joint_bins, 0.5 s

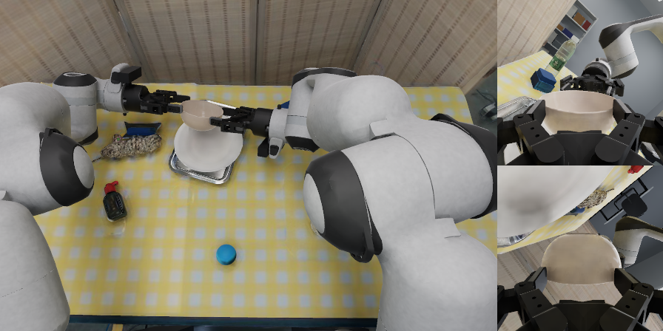R joints 14 36 -5 -116 111 110 20, 608 48 135, 30 94 -18, -72 35 60, 80. L joints 14 60 0 -76 -73 76 55, 642 143 145, -14 -99 -3, -77 9 63, 80. Camera 126 -22 898, 40 -1 -92, -3 -100 0

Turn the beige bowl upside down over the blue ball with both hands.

119 122 135 113 122 118 194 240 123 109 133 93 126 134 70 239
